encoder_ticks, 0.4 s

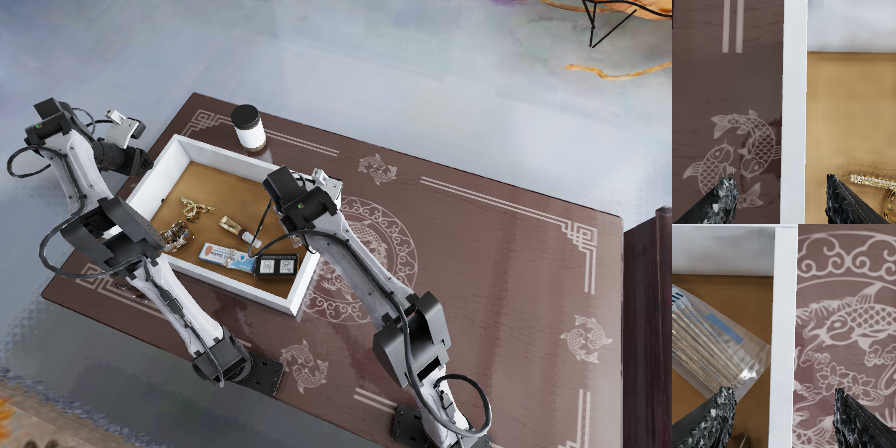R joints 54 130 122 -65 23 52, 352 143 137, 48 0 -88, -4 -100 -2, 52. L joints 54 140 140 -72 23 52, 367 630 137, 48 0 -88, -3 -100 -2, 45. Camera 41 12 828, 40 13 -91, 30 -95 0
2658,3524,3438,1314,2307,2644,52,2663,3640,3644,1229,2311,2639,45

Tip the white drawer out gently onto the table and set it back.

2661,3532,3442,1302,2320,2649,51,2658,3656,3660,1207,2314,2639,46
